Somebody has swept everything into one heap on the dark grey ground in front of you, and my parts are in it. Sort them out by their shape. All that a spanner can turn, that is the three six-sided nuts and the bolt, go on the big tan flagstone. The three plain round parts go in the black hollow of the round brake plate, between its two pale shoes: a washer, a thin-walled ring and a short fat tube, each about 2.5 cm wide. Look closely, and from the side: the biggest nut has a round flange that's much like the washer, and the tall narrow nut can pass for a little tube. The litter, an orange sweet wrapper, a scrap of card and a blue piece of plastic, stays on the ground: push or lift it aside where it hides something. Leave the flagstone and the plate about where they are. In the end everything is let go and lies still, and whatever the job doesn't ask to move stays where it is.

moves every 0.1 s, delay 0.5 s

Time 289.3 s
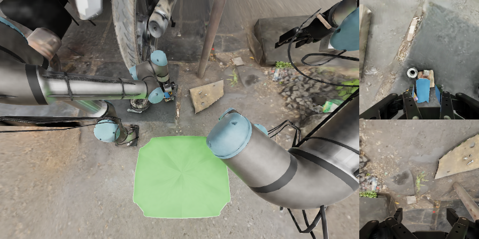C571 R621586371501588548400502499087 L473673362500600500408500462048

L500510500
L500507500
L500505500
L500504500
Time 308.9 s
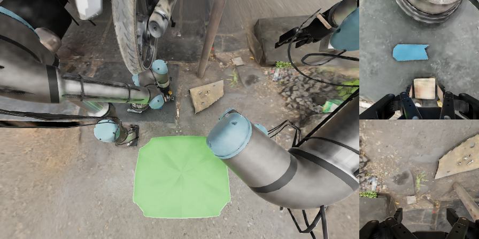C571 R621586371501588548400502499087 L472684360500600500468500595057

L500502499500500500460
L500495499500501500460
L500488499500501500460
L500472499
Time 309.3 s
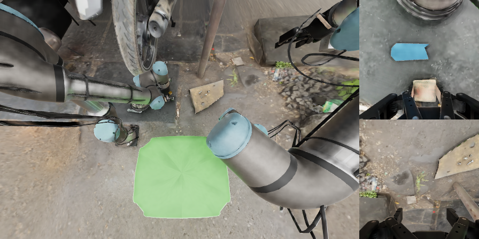C571 R621586371501588548400502499087 L472685360500600500467500594047

L501458500
L501456500
L501458500
L501470500
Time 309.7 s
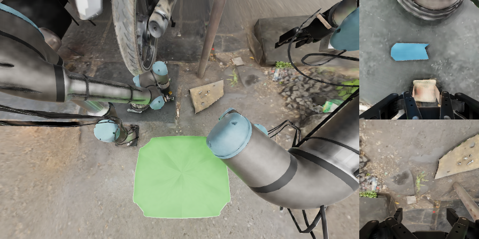C571 R621586371501588548400502499087 L472685360500600500467500594047

L501481500
L501489500
L501494500
L501497500
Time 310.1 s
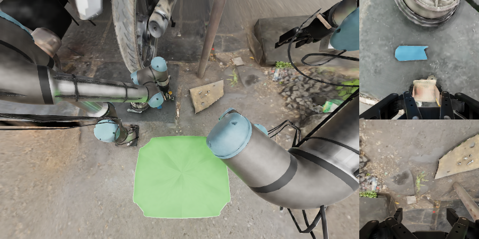C571 R621586371501588548400502499087 L472676360500600500468500595047

hold
hold
hold
hold
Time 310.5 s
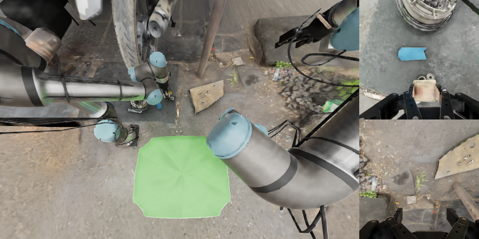C571 R621586371501588548400502499087 L472672360500600500468500595047

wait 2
L502500492500492500490
L505500484500485500490
L511501466500470500490
L516501450500458500490
L518507444500448500490
L518513443500442500490
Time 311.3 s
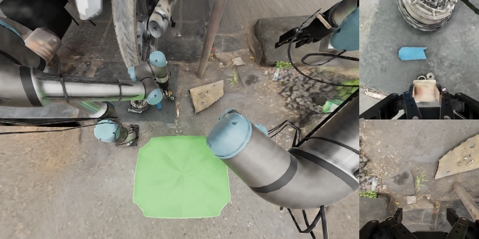C571 R621586371501588548400502499087 L472671360500600500468500595047

L514526454500444500490
L510537466500448500490
L506539478500462500490
L503537488500475501490
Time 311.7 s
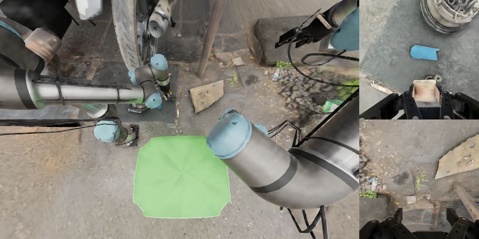C571 R621586371501588548400502499087 L475671351500600500444500583047

L501529494500486501490
L499522497500493501490
L499515499500497500490
L499510499
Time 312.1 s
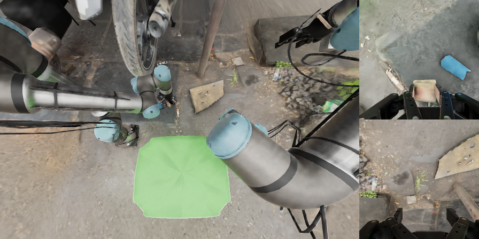C571 R621586371501588548400502499087 L479677341501600500413500550047

L499506500500499500514
L499504500500499500508
L499502500500499500508
L499502500500500500508
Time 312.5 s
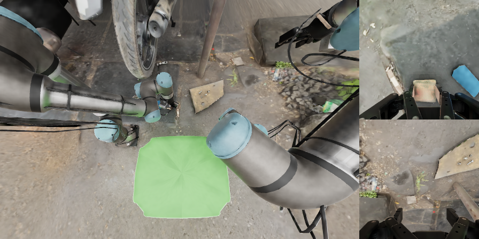C571 R621586371501588548400502499087 L480684339500600500408500540047

L498501500499500500508
L499501500
hold
hold
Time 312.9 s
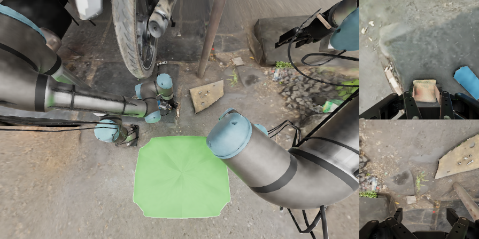C571 R621586371501588548400502499087 L480685339500600500408500539047

hold
L500491500
L500482500
L500466502501497500500
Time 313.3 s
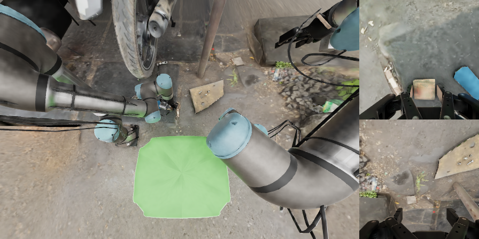C571 R621586371501588548400502499087 L479685339500600500408500539055

L499453505501493500500
L494452515501473500477
L489456524501453500477
L480470541500433500477
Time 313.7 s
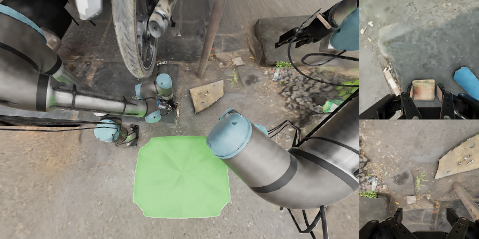C571 R621586371501588548400502499087 L479685339500600499408500539055

L473482556500420500490
L469493562500420500483
L468499564500424500500
L474502552500445500500
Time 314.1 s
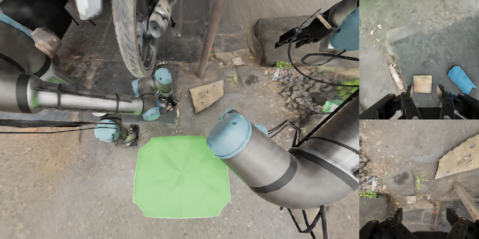C571 R621586371501588548400502499087 L478675341500600500404500528055

L481502539501463500500
L488501525501480500500
L494500514501490500500
L497500508501495500500
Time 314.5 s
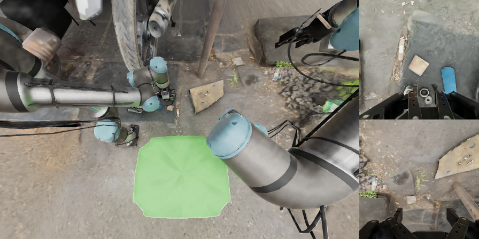C571 R621586371501588548400502499087 L472671354500600500406500465032

L499500504
L500500503
hold
hold
